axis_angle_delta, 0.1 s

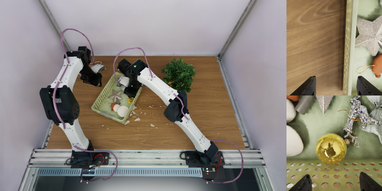R 342 88 102, 5 17 -98, 92 -40 -2, 46. L 387 292 133, 10 -13 -99, -37 -92 9, 39. Camera -112 19 849, 51 0 -86, 0 -100 0

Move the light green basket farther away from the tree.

right position: 0.1 0.1 0.1; rotation: 0.61 -0.74 -0.27 0.4; gripper: 4.7
left position: -1.1 -0.9 -0.5; rotation: -0.51 0.76 -0.40 2.8; gripper: 3.9
